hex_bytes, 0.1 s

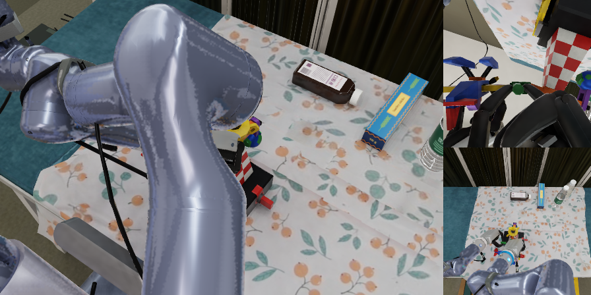R -36 635 365, -25 94 -25, 60 35 72, 23, tips -36 73 128, -36 119 135, -33 84 80, -50 84 71, -68 90 65. L -59 669 462, 59 46 -66, 57 34 75, 12, tips 45 73 127, 49 110 133, 39 83 79, 54 84 68, 70 91 59. Camera 822, 0 82 57, 100 0 0

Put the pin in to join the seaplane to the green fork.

7F27FB7F37F47F8809FFF8008008008008008008008008008008008008008008008057EF80F818802801FFF800800800800800800800800800800800800800800800
